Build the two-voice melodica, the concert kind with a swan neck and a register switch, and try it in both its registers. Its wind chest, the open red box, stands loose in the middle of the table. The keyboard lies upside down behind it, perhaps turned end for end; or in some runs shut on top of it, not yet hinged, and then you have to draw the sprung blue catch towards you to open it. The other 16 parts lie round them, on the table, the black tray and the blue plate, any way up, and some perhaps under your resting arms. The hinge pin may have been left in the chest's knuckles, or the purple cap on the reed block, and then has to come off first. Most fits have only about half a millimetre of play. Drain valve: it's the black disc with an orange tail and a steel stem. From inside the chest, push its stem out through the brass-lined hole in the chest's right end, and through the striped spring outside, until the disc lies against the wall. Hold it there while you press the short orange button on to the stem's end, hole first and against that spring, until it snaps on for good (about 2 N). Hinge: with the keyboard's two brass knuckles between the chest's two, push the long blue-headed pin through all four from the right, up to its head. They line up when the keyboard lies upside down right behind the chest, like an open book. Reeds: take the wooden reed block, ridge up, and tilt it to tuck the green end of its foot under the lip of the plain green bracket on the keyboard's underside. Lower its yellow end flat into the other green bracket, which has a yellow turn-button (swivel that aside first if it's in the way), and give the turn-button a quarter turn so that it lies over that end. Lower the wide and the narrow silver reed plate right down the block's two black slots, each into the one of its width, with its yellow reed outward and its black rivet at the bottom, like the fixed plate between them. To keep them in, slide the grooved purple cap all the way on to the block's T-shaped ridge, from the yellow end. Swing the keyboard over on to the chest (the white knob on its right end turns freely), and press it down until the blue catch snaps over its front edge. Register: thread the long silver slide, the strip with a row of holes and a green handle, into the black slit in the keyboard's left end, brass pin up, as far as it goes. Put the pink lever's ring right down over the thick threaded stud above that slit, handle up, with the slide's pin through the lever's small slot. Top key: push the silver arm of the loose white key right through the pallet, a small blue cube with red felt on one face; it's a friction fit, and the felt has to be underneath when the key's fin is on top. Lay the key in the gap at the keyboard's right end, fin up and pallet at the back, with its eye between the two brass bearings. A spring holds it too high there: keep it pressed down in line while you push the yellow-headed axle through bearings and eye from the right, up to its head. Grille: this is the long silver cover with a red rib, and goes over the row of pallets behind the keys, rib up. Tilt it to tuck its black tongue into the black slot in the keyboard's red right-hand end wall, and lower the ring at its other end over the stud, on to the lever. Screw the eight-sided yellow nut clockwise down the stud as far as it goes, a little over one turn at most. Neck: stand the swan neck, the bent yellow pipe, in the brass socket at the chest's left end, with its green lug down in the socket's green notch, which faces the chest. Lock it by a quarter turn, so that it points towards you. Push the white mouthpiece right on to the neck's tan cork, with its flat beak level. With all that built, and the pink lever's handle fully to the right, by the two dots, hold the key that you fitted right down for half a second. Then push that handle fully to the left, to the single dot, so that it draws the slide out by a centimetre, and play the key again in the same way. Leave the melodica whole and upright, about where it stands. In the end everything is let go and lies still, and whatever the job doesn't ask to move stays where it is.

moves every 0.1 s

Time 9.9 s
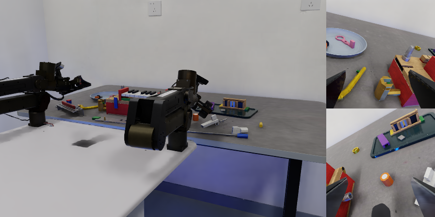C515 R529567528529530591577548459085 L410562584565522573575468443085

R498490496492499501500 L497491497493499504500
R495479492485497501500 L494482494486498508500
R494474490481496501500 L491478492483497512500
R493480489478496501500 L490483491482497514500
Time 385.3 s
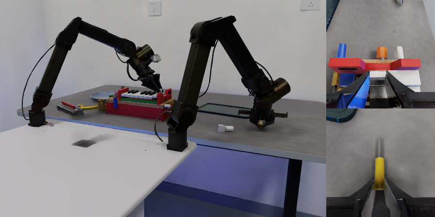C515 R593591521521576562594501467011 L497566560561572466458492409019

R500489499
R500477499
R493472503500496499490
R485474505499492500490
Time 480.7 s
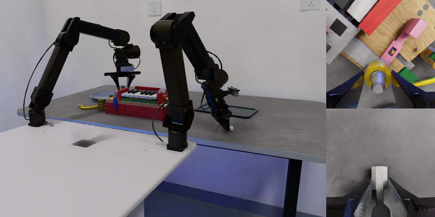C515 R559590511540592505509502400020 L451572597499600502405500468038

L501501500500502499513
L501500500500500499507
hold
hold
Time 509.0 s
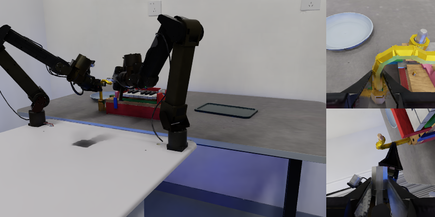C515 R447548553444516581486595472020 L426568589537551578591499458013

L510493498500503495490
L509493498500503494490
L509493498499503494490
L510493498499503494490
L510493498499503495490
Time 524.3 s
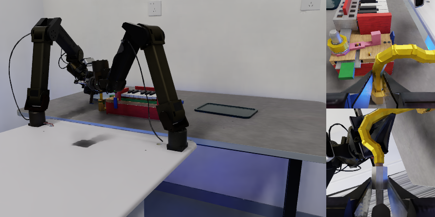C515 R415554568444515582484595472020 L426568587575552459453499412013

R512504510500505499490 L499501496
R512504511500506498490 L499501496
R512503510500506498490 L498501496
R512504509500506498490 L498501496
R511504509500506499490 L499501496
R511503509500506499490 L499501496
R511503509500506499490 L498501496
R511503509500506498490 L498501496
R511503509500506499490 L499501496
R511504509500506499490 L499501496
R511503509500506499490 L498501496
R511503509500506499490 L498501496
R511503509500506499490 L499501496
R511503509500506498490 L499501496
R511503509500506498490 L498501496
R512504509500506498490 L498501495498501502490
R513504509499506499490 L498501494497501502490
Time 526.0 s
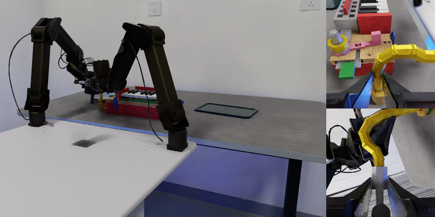C515 R415555569444515582484595472020 L427568588575552460453499412013

R514504510499507499490 L498501494497501502490
R515505510499507498490 L497501493497501502490
R515504510500507498490 L497501493497501502490
R515505510500507498490 L497501493497501502490
R514505510499507498490 L498501493497501502490
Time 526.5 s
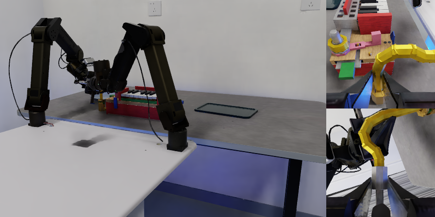C515 R415555569444515581484595472020 L427568588575552460453499412013

R514504510499507498490 L497501493497501502490
R514504510499507498490 L497501493497501502490
R514505510499507498490 L497501493497501502490
R514505510499507498490 L497501493497501502490
R514505510499507498490 L497501493497501502490
R514505510499507498490 L498501493497501502490
R514505510499507498490 L498501494498501502490
R514505510499507498490 L497501494498501502490
R514504510500507498490 L497501495498501502490
R514504509500507499490 L497501495498501502490
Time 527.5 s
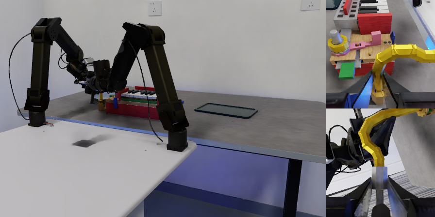C515 R415555569444515581484595472020 L427568588575552460453499412013

R514504509500507499490 L497502494498501502490
R513504510500507499490 L497501494498501502490
R513504510499507498490 L497501495498501502490
R513504510499507498490 L497501495498501502490
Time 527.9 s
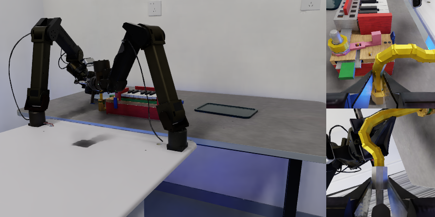C515 R415555569444515581484595472020 L427568588575552460453499412013

R513504510499507498490 L497501494498501502490
R513504509500507499490 L497501494498501502490
R514504509500507499490 L497501494498501502490
R514504510500507499490 L497501494498501503490
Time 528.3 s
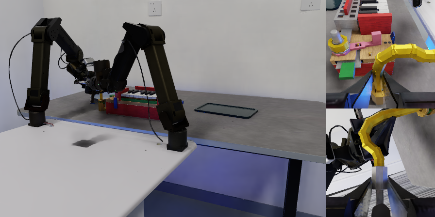C515 R415555569444515581484595472020 L427568588575552460454499411013

R513504510500507498490 L497501495498501503490
R513504510500507498490 L497502495498501503490
R511503508499506499490 L497501496
R509502506500505499490 L498501497499500502490
R508502505500504499490 L498501498
R505501504500503499490 L499501499499500501490
R503501502500502500490 L499500499
R502500501500501500490 L500500500500500500490
R502500501
R502500501
R502500501500501500519 L500500499500500500519
R503500501500501500519 L500500499500500500519
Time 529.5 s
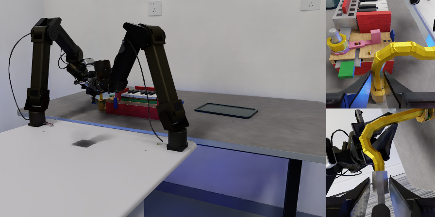C515 R418555571448516584484595472030 L426569588574554460452500412022

R498499498500499500512 L501498500498499500514
R486496490500494502500 L504492499496497497500
R484496489501492502500 L504491499495497497500
R485496489501492502500 L505491499495497497500
R485495489501493502500 L505491499495497497500
R485495489501493502500 L505491499495497497500
R485495489501493502500 L505491499495497497500
R485495489501493502500 L505491499495497497500
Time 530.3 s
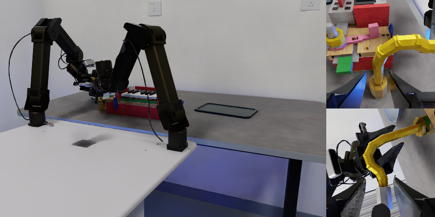C515 R420556573451516585484595472037 L425570588572556460451501413030

R485495489501493502500 L505491499495497497500
R485495489501493502500 L504492499496497497500
R485495489501493502500 L503494499498498498500
R488496492501494502500 L502496499
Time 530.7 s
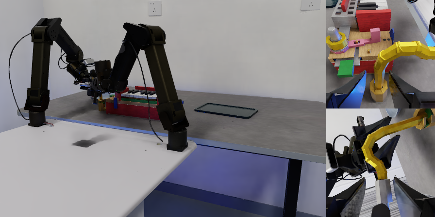C515 R418555571448516584484595472037 L426569588574554460453499412030

R493497496500496501500 L501497499
R496499498 L501498500
R497500498 L501498500
R498500498 L501497500
R498500498 L501497500
R498500498 L501498500
R498501498 L502498500
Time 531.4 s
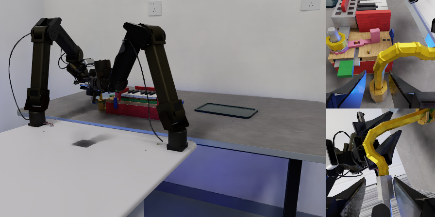C515 R417555571446515583484595472037 L426569587574554460453499412030

R498501498 L502497500
R498500499 L501497500
R498500499 L501498500
R498500499 L501498500
R498500499 L501498500
R498500499 L501497500
R504500490 L493491505
R509499482 L484486509
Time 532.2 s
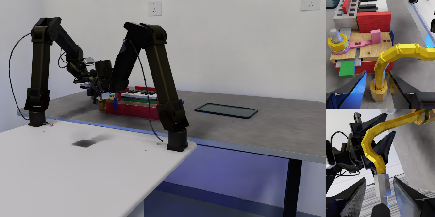C515 R419555568446516582485595471037 L425567589575553460453499412030

R512496479 L480480510501499498500
R513495480501500500500 L481478507502500498500
R516496485500502496500 L493470501506499498500
R517497489498503493500 L503465495509498498500
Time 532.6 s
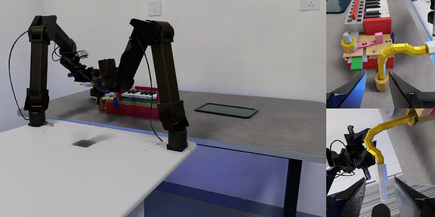C515 R424553561446518583486595471037 L419558592577554465455506411030

R517500492498504491500 L508463494510497498500
R519505493496504487500 L513467494504494505500
R522506495495505484500 L517469493499491512500
R525505496495505482500 L516479493494489517500
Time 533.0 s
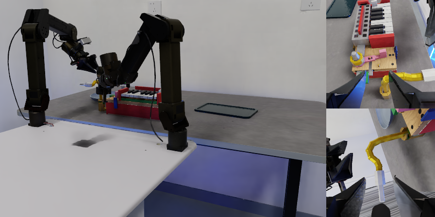C515 R432553559454529584498594467037 L425545588573562473459509409030

R527506496495506481500 L512488494491487518500
R528506496494505481500 L510495495490487518492
R528506496494505481500 L509496496490487518492
R527506496494504480500 L509498497491487517495
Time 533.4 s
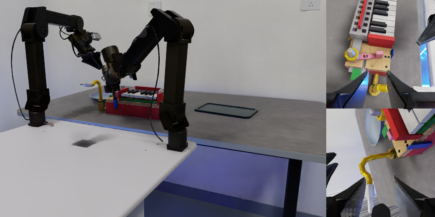C515 R441553557467543584517590460037 L429543586561575474472490405023

R527506495494504480500 L508500496491486517500
R528505495494504480463 L508500496493485516500
R529504495494504480463 L508500496494483515500
R529504495494503481478 L509500497496482514500
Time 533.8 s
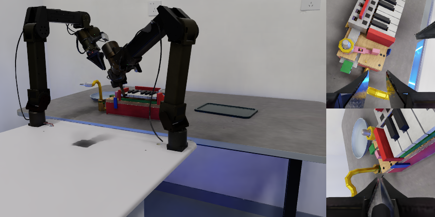C515 R450554556482555581534581453002 L432543583548584476493476403023

R529504495493503481500 L509499499498481514500
R529503495493503480500 L510499499499480512500
R529503495493502480500 L510499499500479511500
R529503494493502480500 L511499500501479509500
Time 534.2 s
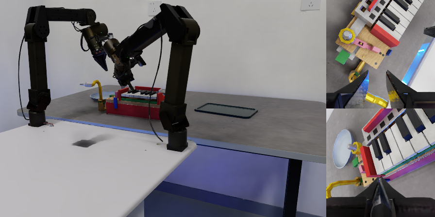C515 R460555554498565576550567445000 L435544581537591483519475405023

R529502494493502481500 L511497500502478508500
R529502494493501481500 L511498500503478507500
R529502495493501481500 L511499500504477506500
R529502495492501480500 L511503501503477506500
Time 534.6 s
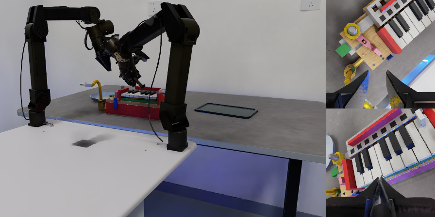C515 R469555553513570570562550439000 L439544579529595494545481413023

R529501495492500480500 L511506501502477507500
R529501494492500481500 L510511501501479509500
R529500494492500481500 L510514501500480510500
R529500494491500481500 L509518501500481512500
